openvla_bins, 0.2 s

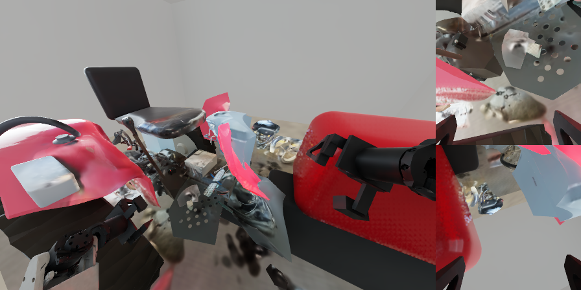R 279 39 311, 1 6 100, -89 -46 3, 89. L -291 262 471, 18 13 97, 71 67 -22, 89. Base. Head 0 33. Camera 801, -1 -84 -55

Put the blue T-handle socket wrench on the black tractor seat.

128 128 128 128 128 128 255 128 128 128 128 128 128 252 133 124 124 128 128
